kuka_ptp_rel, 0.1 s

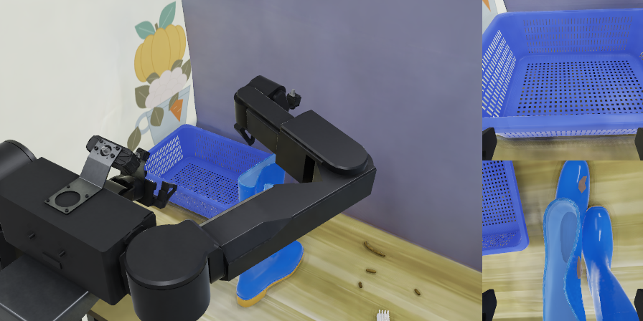R joints -92 17 85 -91 -84 -80 89, 505 -55 312, 18 5 -98, -11 -99 -7, 100. L joints -1 -6 2 113 5 0 -43, 446 241 127, 93 2 -37, 1 -100 -2, 99. Camera -463 -652 1128, 66 46 -60, 57 -82 0

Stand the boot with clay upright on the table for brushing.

R: PTP_REL {A1 0.23, A2 0.04, A3 -0.05, A4 0.08, A5 0.04, A6 0.12, A7 -0.16}
R: GRIP(99.3)
